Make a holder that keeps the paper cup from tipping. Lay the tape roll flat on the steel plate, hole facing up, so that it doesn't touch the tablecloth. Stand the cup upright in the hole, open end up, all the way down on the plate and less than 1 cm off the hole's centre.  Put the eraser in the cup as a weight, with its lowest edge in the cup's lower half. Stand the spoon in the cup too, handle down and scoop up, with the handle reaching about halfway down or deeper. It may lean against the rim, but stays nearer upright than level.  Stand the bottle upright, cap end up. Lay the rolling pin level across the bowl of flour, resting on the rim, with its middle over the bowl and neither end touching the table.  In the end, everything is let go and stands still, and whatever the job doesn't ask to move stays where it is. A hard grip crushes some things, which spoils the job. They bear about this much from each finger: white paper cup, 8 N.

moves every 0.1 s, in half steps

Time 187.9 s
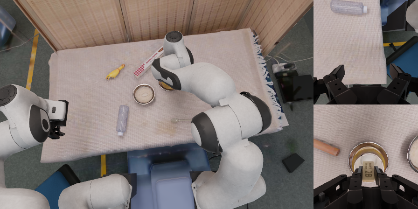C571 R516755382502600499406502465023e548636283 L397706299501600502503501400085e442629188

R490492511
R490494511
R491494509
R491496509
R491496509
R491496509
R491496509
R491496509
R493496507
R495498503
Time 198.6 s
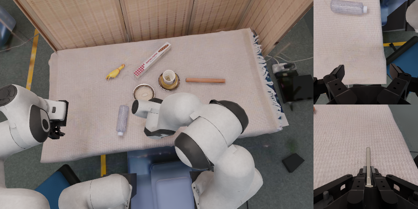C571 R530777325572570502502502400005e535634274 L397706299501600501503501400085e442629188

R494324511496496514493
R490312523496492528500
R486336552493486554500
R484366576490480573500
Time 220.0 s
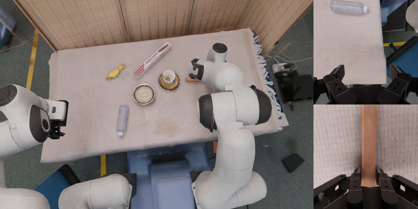C571 R573784387504600499496499400024e556648297 L397706299501600502503501400085e442629188

R493500503501502506490
R494468499
R494434497
R495386495
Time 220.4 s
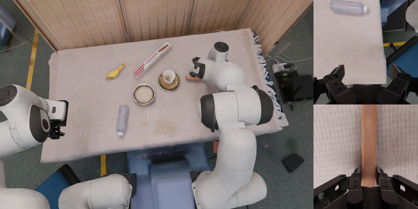C571 R573782388502600500495500400025e556648297 L397706299501600502503501400085e442629188

R495346491
R500318486
R505310481
R498312475496498497490
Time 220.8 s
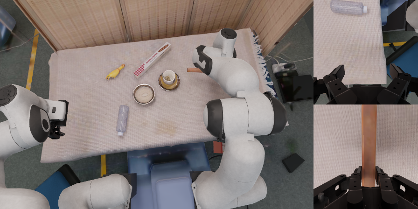C571 R572757390499600501496501400025e559637286 L397706299501600502503501400085e442629188

R492320472497496495490
R455338462497484495490
R424354455497474495490
R378398442497458495490
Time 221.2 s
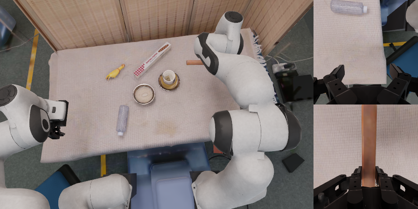C571 R565733389499600502505502400025e559629275 L397706299501600502503501400085e442629188

R345436433497444495490
R326472426497434493490
R323494419497430493490
R327502418497428493490
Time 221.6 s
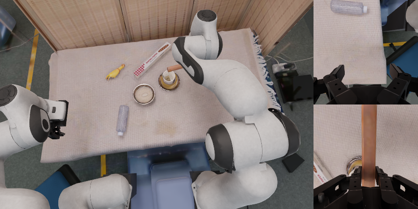C571 R536727382499600501535501406025e555626269 L397706299501600502503501400085e442629188

R332500421499428496490
R338496425501428496490
R339494428501428496490
R341496430503428494490
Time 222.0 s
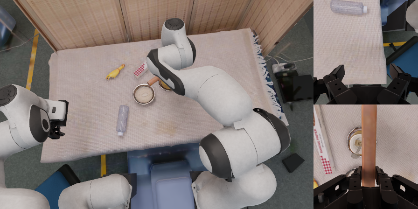C571 R507727372498600500565501424025e550626267 L397706299501600502503501400085e442629188

R340498436503428494490
R351524446503432494490
R361554457503438494490
R401602476503452494490
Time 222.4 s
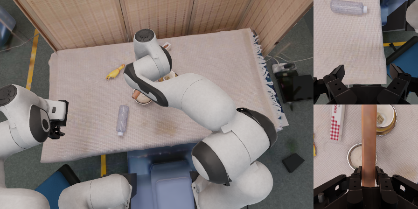C571 R482730362498600500586502449025e544628267 L397706299501600502503501400085e442629188

R435638492503466494490
R473662504503478494490
R497670508503486496490
R507648505503490496490
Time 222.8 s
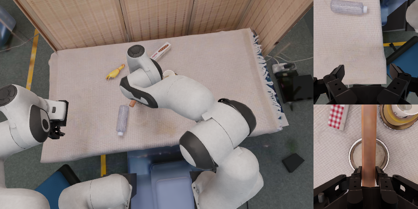C571 R475754361499600500590501457025e537635276 L397706299501600502503501400085e442629188

R510622504503492496490
R510570504503494496490
R510530504505494497490
R509502506505494497490
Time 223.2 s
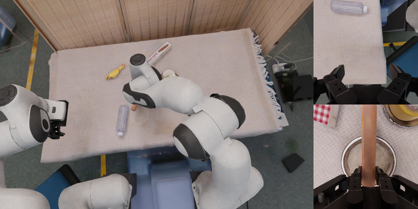C571 R475767361499600499590500457025e534640281 L397706299501600502503501400085e442629188

R509490506505494497490
R509490506505494497490
R510492504505494497490
R512494502505494497490
R512494502505494497490
R512494502505494497490
R512494500505494497490
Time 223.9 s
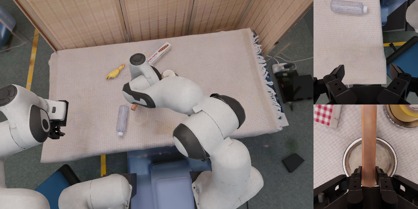C571 R475766362499600499590501457025e534640281 L397706299501600502503501400085e442629188

R512494500505494497490
R510494500503494496490
R511494498503496496490
R511494498
R511494498
R511494498
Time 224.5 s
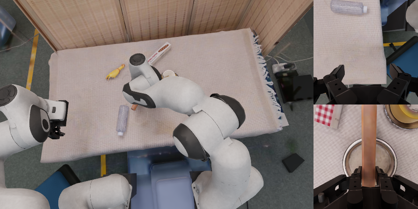C571 R475766362499600500591501458025e534640281 L397706299501600502503501400085e442629188

R511494498
R509494497
R507496495
R505496493
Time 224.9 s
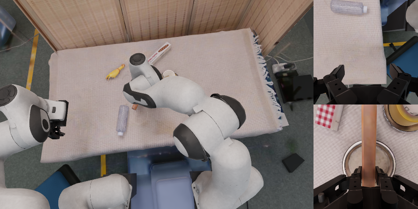C571 R476766363500600501591500459025e534640281 L397706299501600502503501400085e442629188

R504498490
R504500490
R504500490
R504500490
R503498492
R498516498
R495534503
R493542505
R493548505
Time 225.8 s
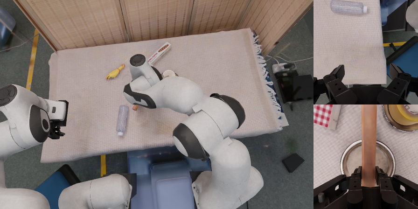C571 R476768362501600501591500459025e534640282 L397706299501600502503501400085e442629188

R493540505
R493528507
R493518507502498500522
R491510509502498500522
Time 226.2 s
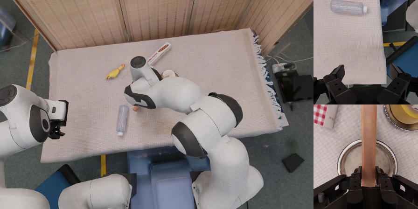C571 R477771362501600501591500460028e533642283 L397706299501600502503501400085e442629188

R491510507502500500522
R491510507502500500514
R493510507500500500505
R493510505
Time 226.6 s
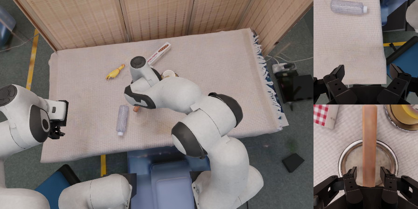C571 R476771362500600501592500460046e533642283 L397706299501600502503501400085e442629188

R493510505
R493510505
R493510505
R493510505
R493510505
R493510505
R495480505
R495448503
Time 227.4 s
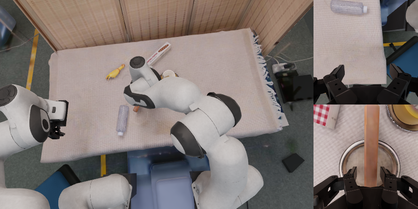C571 R475771363500600501592500460046e532642283 L397706299501600502503501400085e442629188

R479438466509494497539
R464434423517488493539
R445448374526482488536
R435462340532482487527
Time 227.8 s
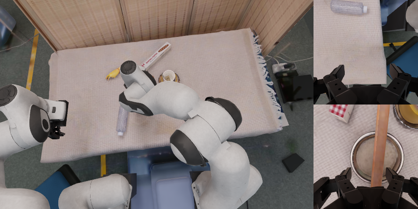C571 R467765356504599511595500468071e531638276 L397706299501600502503501400085e442629188

R435474322536480488518
R440480320538480490510
R448480330539480494500
R451480340539482496500
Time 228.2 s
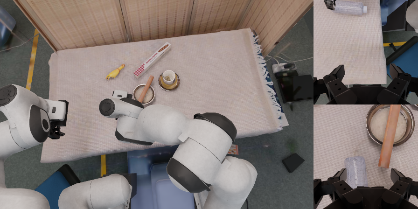C571 R453763331508595532598498481085e526633262 L397706299501600502503501400085e442629188

R456486357535484497500
R460492372533486499500
R474510409526490500500
R489524442520494499500
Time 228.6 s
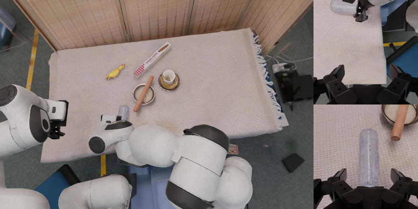C571 R443764311504588547600500492085e523632254 L397706299501600502503501400085e442629188

R506520477512500500500
R514514498508504499500
R517506507504506501500
R515500505
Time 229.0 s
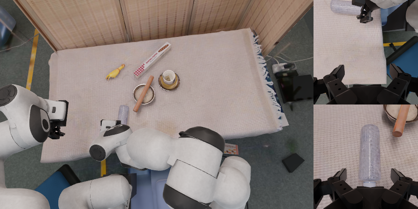C571 R443766310504586550600500493085e521632253 L397706299501600502503501400085e442629188

R512498500
R509498497
R509498495
R509498495
R509498495
R509498495
R509498495
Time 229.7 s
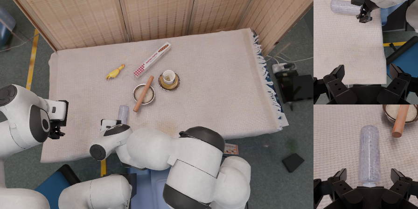C571 R443766310504586551600500492085e521632253 L397706299501600502503501400085e442629188

R509498495
R509498495
R509498495
R507496495
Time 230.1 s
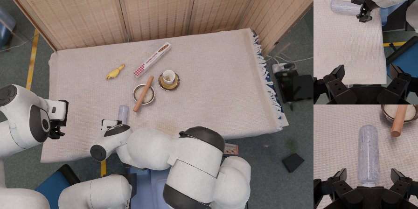C571 R444766310504586551600501491085e521632253 L397706299501600502503501400085e442629188

R505496497
R504494499
R502494498
R502494498
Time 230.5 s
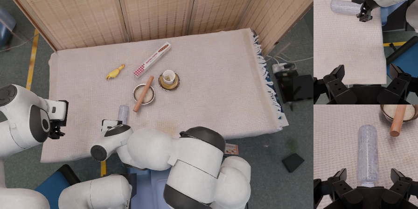C571 R444766310504586551600501491085e521632252 L397706299501600502503501400085e442629188

R500496498
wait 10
R498520510
R495540517
R494562527
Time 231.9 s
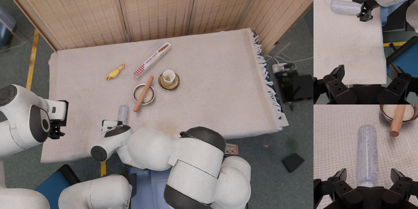C571 R445767310505586551600500491085e521633253 L397706299501600502503501400085e442629188

R490580535
R486582538
R480578537
R478564535
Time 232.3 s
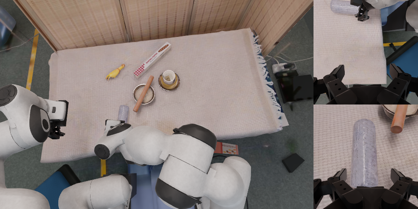C571 R446775312506586551600499490085e516636255 L397706299501600502503501400085e442629188

R477552531
R476538523499498504460
R477526519499498504460
R479520515499498504460
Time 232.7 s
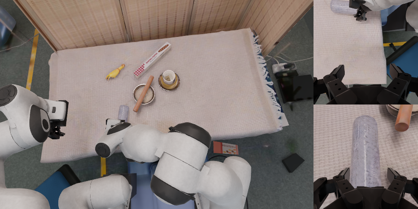C571 R446779315506585552600498490067e513639257 L397706299501600502503501400085e442629188

R480516513499498504460
R482516513499498504460
R484516512497498504460
R484518512497498504460
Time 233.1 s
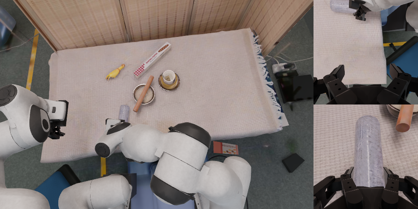C571 R445779315506585552600498490053e513640257 L397706299501600502503501400085e442629188

R484518512497498504460
R484518512497498504460
R484518512
R484518512
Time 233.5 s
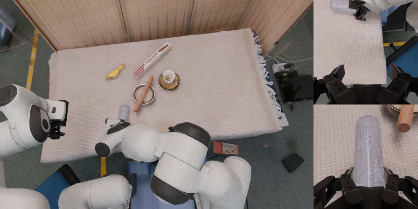C571 R445779315506585552600499491053e513640257 L397706299501600502503501400085e442629188

R486518510
R491516507
R496486501
R498456498
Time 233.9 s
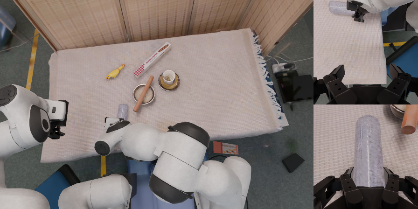C571 R443779317504586552600501491054e513640258 L397706299501600502503501400085e442629188

R501410496
R503366494
R509330493
R520312489497500495490
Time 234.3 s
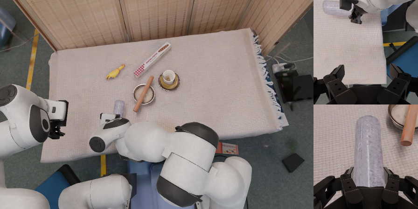C571 R439765319502586551600503491054e519635256 L397706299501600502503501400085e442629188

R537316482476502496490
R550326476456502497490
R563370476433502501490
R567414476418502505490
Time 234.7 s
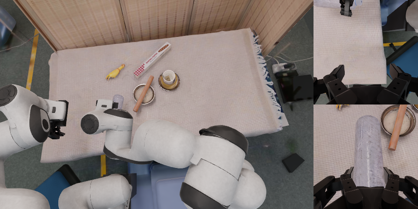C571 R442742319502595530599502486054e532626253 L397706299501600502503501400085e442629188

R563456474408502508490
R553480472403500509490
R539490470401500512490
R525492468400500516490
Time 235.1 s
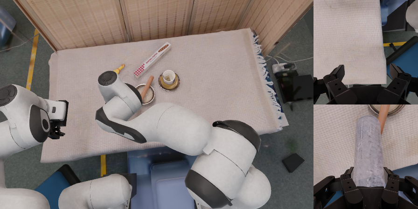C571 R453740318497599484598500480054e537627258 L397706299501600502503501400085e442629188

R515492468398500520490
R511490469397500524490
R506498473399500526490
R504506474402500529490
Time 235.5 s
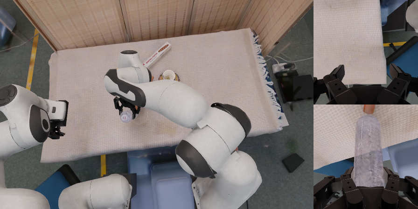C571 R459742317487579440597497475054e534635273 L397706299501600502503501400085e442629188

R496528477419498526490
R489544478435496524490
R481544477456494519490
R476534476471494516490
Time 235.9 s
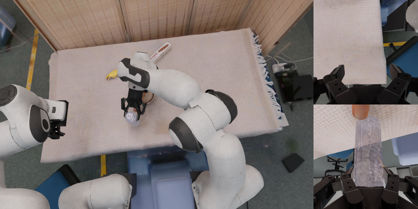C571 R462754316480558421596496473054e531647288 L397706299501600502503501400085e442629188

R473502477482492513490
R473474477488492512490
R477460482492494511490
R483460481492494511490
